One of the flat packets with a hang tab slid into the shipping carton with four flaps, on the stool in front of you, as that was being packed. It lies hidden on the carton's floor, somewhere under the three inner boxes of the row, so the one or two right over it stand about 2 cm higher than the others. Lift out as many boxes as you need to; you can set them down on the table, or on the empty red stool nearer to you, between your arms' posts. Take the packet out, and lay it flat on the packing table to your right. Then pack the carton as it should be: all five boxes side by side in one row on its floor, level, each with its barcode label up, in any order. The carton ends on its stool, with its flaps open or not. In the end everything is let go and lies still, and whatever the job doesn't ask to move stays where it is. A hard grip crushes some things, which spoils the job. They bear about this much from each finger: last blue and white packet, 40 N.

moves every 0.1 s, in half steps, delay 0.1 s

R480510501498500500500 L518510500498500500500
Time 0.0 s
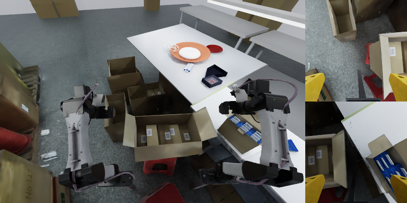C551 R606646346499587549600501500094 L428648345501589545600498502094

R459520502496498501500 L537522499496498501500
R439528502494498501500 L553530500495496503500
R431528502496502501500 L561528498497494505500
R430526500498506500500 L560524494499490506500
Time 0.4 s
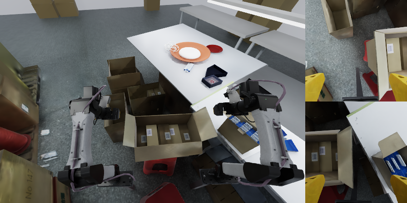C551 R598651347496589545600502505094 L435654345502592540600497500094

R432524498498508499500 L558524494499488506500
R434522499498508499500 L557526497499486506500
R434524501498508500500 L555528499499486506500
R435528505498510500500 L555528499498486507500
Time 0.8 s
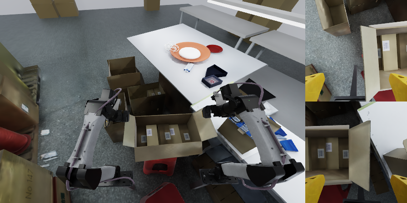C551 R585656347494591541600503508094 L447660344500593536600500500094

R433534506496508499500 L556532501497486505500
R432538508494508499500 L559536504495486505500
R430538509494508499500 L559538504495486505500
R430536509494508499500 L561538506498486507500
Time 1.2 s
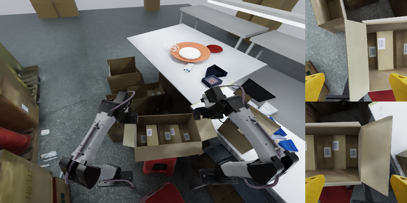C551 R572662347493593537600504509094 L458666343497595532600502502094

R430536507494508499500 L561538506498486507500
R430536507496506499500 L561538504497486505500
R428536509496506501500 L561538506497488505500
R428538507496506501500 L538524505499490504500
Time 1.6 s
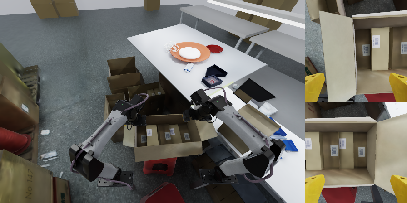C551 R559669347493594532599505509094 L470673343494596528600505505094

R428540507496506499500 L518510506503492503500
R430542507496504499500 L502494508507494502500
R430542509496504501500 L502492508506496501500
R432542510499504502500 L502492508506498501500
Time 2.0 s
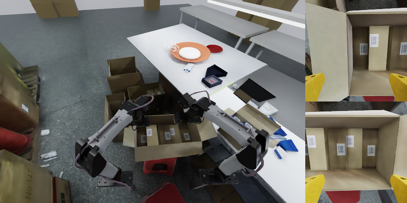C551 R547677347493596527599505509094 L473676343492596525599506509094

R432544508499504502500 L502492508
R435550503496502501500 L501492506
R439558502496502501500 L501494504
R445564501496502501500 L503494503
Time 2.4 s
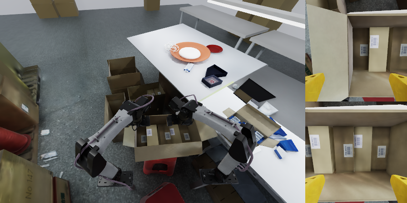C551 R537686348493597524599505509094 L473676343491596527599507510094

R452570495494502499500 L503494503
R458578489491502498500 L502494501
R458580489491502498500 L500496502
R460582489492502500500 L500494502
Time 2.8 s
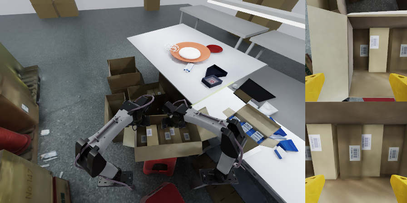C551 R529697349493597521599506509094 L473676343490596527599507510094

R463584490494502499500 L500496502
R473580490494502499500 L500496502
R483572490 L500496502
R489560490 L500496502
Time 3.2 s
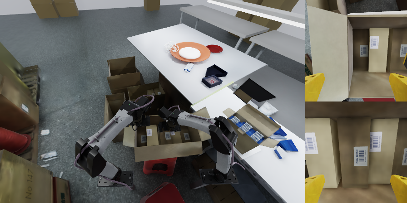C551 R524711348493598519599506508094 L473676343491596527599507510094

R492538492 L500496502
R492532492 L500496502
R490530494 L502496501
R490532492
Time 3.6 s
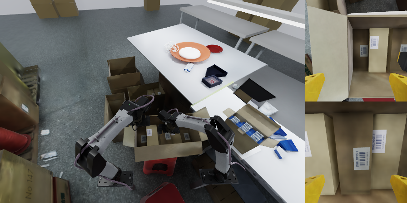C551 R524717348492598518600506507094 L473676344491596527599507510094

R494532491
R494528491
R494526493
R492526494
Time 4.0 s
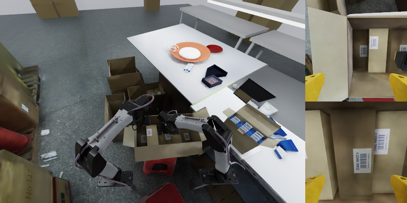C551 R524720348493598518600506507094 L473675344491596528599507510094

R492526494
R494520493
R494514493
R492510494
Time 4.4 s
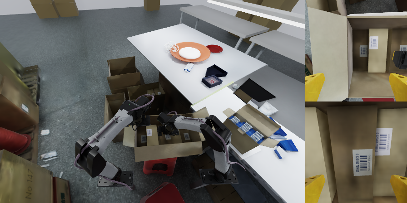C551 R524723347493598518600506507094 L473675344491596528599507510094

R493508496
R493508496
R493508496
R495506495
R498502499
hold
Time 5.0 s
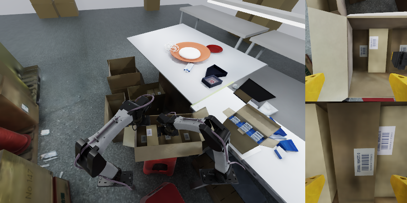C551 R523724347493598517600506508094 L473675344491596528599507510094

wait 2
R498516500
R494532499
R495544495
R498542492
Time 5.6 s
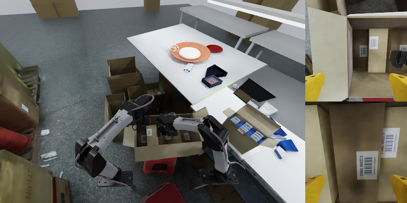C551 R522727347492598518599507508094 L473675344491596528599507510094

R501534496
R501520498
R501518498
R500516498
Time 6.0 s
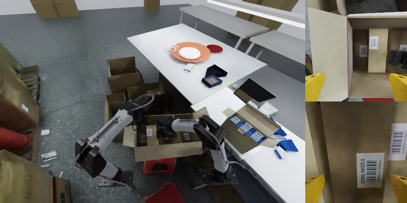C551 R521732346492598518600506507094 L473675344491596528599507510094

R501518498
R503520497
R502518500
R502514500
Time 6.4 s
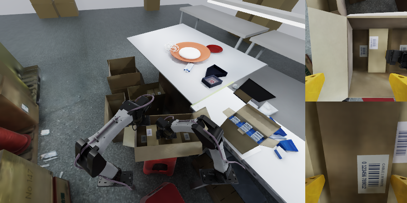C551 R521735346492598518600507507094 L473675344491596528599507510094

R502508500
R502504500
hold
hold
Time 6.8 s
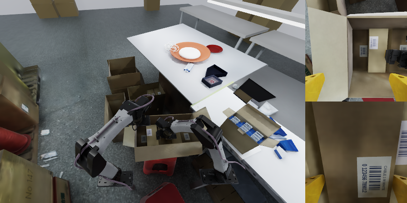C551 R521736346492598517600506507094 L473675344491596528599507510094

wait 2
R502500500500498498495
R502500500500498498495
R502500501500498498490
R502500501500498500490
R500498502502498500490
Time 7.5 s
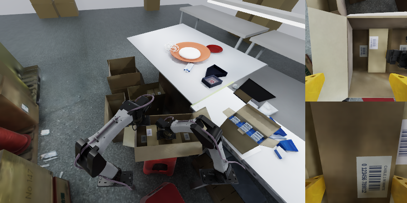C551 R521737346493598517600506507084 L473675344491596528599507510094

R498496500500498500490
R493476506504500501495
R489454513507500502495
R483424516509500502495
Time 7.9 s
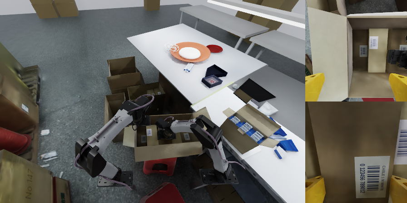C551 R521737346494598517600505507081 L473675344491596528599507510094

R478396522511500504505
R472376529514500507500
R475358535517500510500
R478342538519500512500
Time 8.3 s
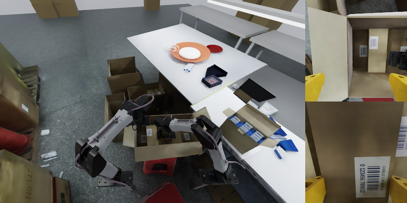C551 R521732344498599513600501508081 L474675344491596528599507510094

R478362538522500513500
R479362540522500515500
R480384538520500514500
R480368536520500516500
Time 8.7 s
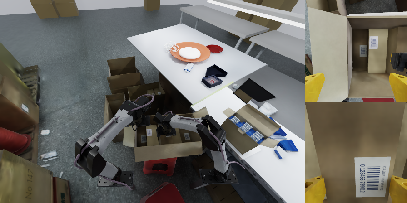C551 R521721345499599513600500508081 L474675344491596528599507510094

R484350535518502516500
R484362535521502518500
R484356535521500518500
R487378532520500516500
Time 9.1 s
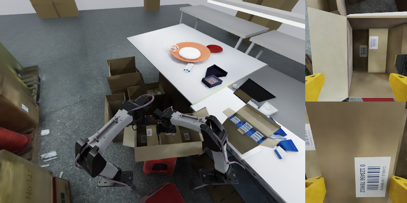C551 R520712345500599512600499508081 L474675344491596528599507510094

R489366531518502516500
R491354531518502516500
R491354531519502518500
R502366533519502520500 L513516501
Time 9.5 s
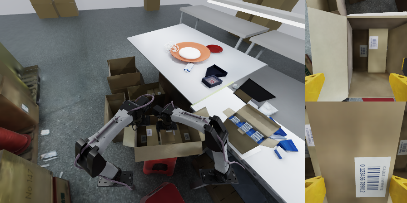C551 R520702346501599511600498509081 L474675344491596528599507510094

R517376529517502519500 L525534502
R543392527516502517500 L537556501496500501500
R558404527517502519500 L536582495489498507500
R574420523517500519500 L535600492484496510500
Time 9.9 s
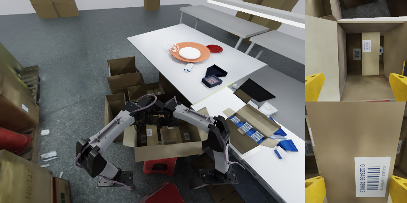C551 R524694348501599512600498509081 L480677346496594532600502508094

R584438517514500515500 L533602490486496510500
R588452514512498514500 L533598490488496509500
R585456512511498512500 L530598489488496509500
R583456513512498514500 L530600489488496511500
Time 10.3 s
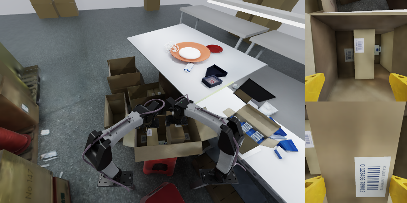C551 R538692349499599512600500507081 L489688347496595530600502508094

R581454513512496514500 L528600489488496511500
R577460512513496513500 L524602488488496511500
R573464511513496513500 L516604488490496511500
R553478508513496511500 L500604484491496513500
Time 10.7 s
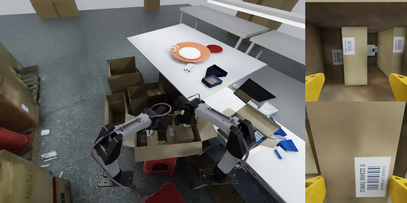C551 R552693350498599512600501506081 L498699348496596529600501508094

R534486504511494512500 L487598480489496513500
R519490504511494512500 L479588480491496513500
R509478504511496512500 L475568483491498513500
R504474507513500511500 L473560482491498513500
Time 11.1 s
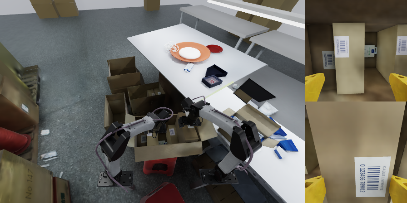C551 R558698349497599510600502508081 L500709348496596528600502509094

R500474510515500511500 L475558483493498512500
R502480508513502511500 L473562482493498512500
R500484510513502509500 L471560480491500513500
R500488510511502510500 L471556480491500513500
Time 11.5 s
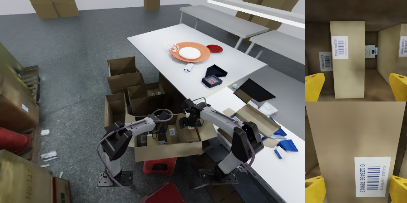C551 R559699348497599511600502509081 L500713348496596528600502509094

R500494510508502508500 L473554482493500512500
R500498510508502508500 L473554480493500512500
R500502510508502508500 L471556480491500513500
R498502511506502507500 L471550480491500513500
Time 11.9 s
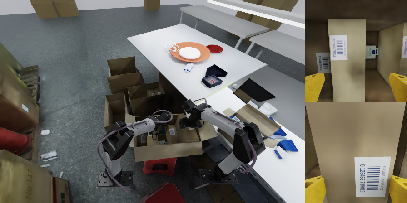C551 R559700348496599513600503509081 L500716348496596528600501509094

R498500511504502507500 L471542480491500513500
R496500511504502507500 L471538480491500513500
R496500511504502507500 L473536482493500512500
R496500511504502507500 L473536482493500512500
R496500511504502507500 L473536482493500512500
